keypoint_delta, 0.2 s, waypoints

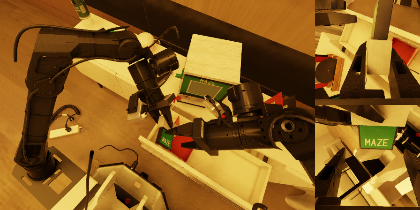R 57 387 61, -78 62 4, 59 76 -26, 74. L 27 422 110, 42 56 -72, -78 63 3, 22. Camera 919, 0 92 38, 100 0 0

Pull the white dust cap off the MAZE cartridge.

R500489489511519519515508531 L500500500517486500483514501
